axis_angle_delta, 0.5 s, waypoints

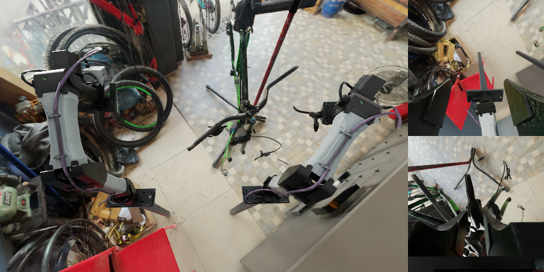R 246 -492 1322, 43 -45 -78, -86 5 -50, 27. L 277 350 1324, 46 -2 -89, -3 -100 1, 87. Camera -138 -6 1908, 45 -3 -89, -3 -100 1

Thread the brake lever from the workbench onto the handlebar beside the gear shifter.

right position: 0.4 -0.3 0.1; rotation: -0.50 -0.72 -0.48 0.8; gripper: 0.0
left position: 0.0 0.0 0.0
